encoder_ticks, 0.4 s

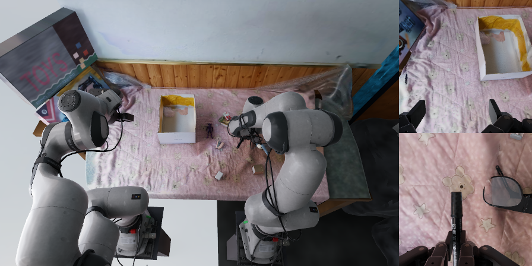R joints 0 16 6 -139 -4 154 36, 490 -250 63, 0 0 -100, -47 -88 0, 14. L joints 7 -63 5 -162 -3 127 10, 351 356 398, 47 -3 -88, 0 -100 4, 89. Camera -194 -16 1157, 55 2 -84, 5 -100 1
2048,2226,2117,468,2006,3804,2460,14,2131,1336,2101,201,2014,3493,2164,89

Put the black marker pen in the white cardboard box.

2087,2221,2144,525,2008,3742,2484,0,2131,1336,2101,201,2014,3493,2164,89
